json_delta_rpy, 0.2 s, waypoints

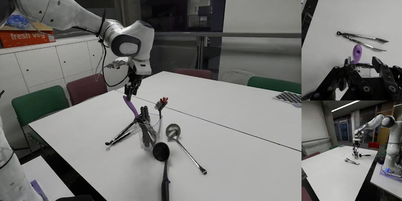R 547 -17 287, -4 33 -94, 94 33 7, 57. Camera 28 -656 639, 65 64 -42, 68 -73 -6

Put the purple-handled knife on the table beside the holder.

{"arm": {"position": {"x": -7.7, "y": 7.3, "z": -39.3}, "rotation": {"roll": 6.7, "pitch": -1.4, "yaw": 4.4}, "grip": 0.63}}
